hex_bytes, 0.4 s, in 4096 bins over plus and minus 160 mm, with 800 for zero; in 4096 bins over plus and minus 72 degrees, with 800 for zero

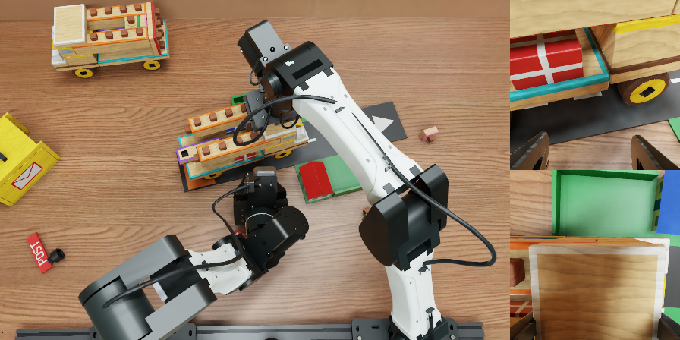R 38 745 383, -7 97 23, 95 0 31, 63. L 12 835 276, -3 43 90, 100 0 3, 54. Camera 899, 0 94 34, 100 0 0

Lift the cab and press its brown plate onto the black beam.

7427FE9687F17957FEC4A8008008008008008006B1
